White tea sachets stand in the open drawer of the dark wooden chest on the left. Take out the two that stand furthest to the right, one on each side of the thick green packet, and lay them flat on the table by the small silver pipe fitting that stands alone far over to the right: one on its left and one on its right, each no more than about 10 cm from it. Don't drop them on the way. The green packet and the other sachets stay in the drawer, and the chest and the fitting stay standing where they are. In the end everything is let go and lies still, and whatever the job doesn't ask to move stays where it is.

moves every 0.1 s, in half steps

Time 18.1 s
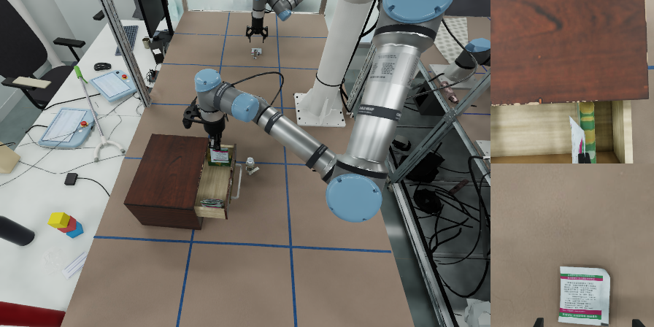C554 R520728670500600500600500496088 L474683400500600500514500599001

R471328402494492499500 L507378604530492503499
R460352365492490499500 L511418648545488504499
R451372336490486499500 L514450677553486505499
R446388320488486499500 L515470695557484505499
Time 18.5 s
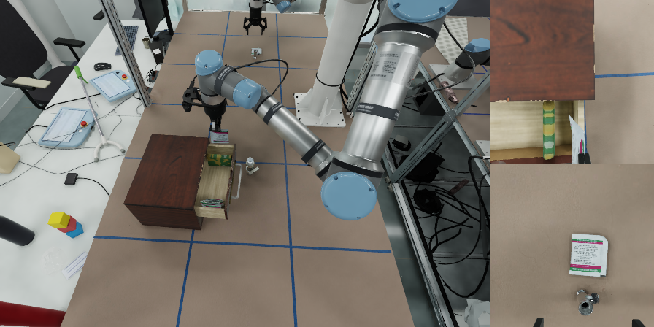C554 R515709656501600497600499499088 L474672416498599515510485598001

R443396310488486499500 L518484705559484505499
R441402306488484499500 L520492707558484503499
R440404302488484499500 L522496707558484503499
R440406300488484499500 L522498707560484503499
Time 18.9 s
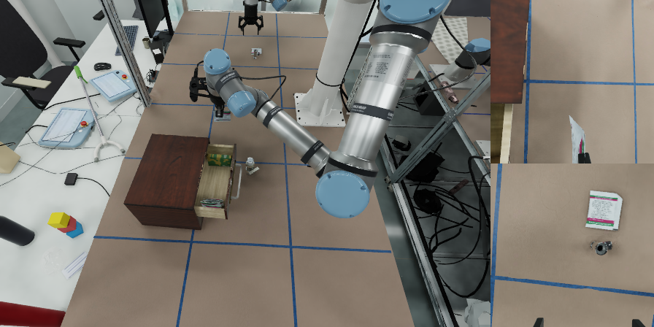C554 R508698633501600492600499506088 L476671440494592538503462592001

R440406300488484497500 L522498709560484503499
R442408300488484497500 L520498709560484503499
R442408300488484497500 L520496709560484503499
R442408300490484497500 L520496709561484505499
